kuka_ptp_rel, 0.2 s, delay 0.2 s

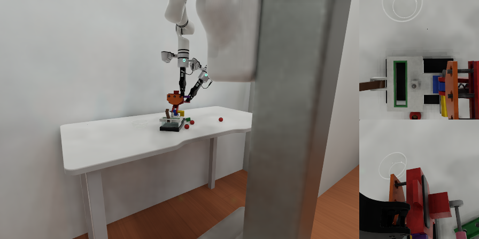R joints 36 91 -115 -72 82 59 -18, 383 -86 125, 16 57 -81, 63 -69 -35, 11. L joints -107 -115 -30 -17 -104 83 92, 343 -16 166, -7 7 -100, 67 -73 -10, 4. Camera -428 576 273, 78 -58 -24, -60 -80 0

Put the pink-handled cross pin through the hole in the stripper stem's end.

R: PTP_REL {A1 0.29, A2 0.15, A3 0.01, A4 0.54, A5 0.15, A6 -0.02, A7 -0.26}
R: GRIP(0.0)
L: GRIP(0.0)
